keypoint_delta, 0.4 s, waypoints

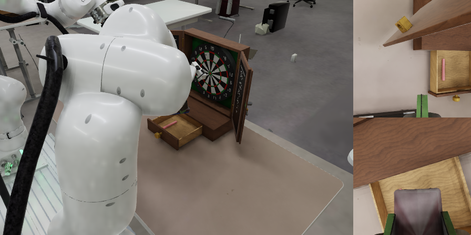R 9 582 896, 19 93 32, 46 21 -86, 49. L -179 452 1085, 54 84 -10, 64 -48 -61, 1. Camera 720, 0 58 82, 100 0 0

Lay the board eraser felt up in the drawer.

R494538507552502464524476539 L499505516505500539508493546
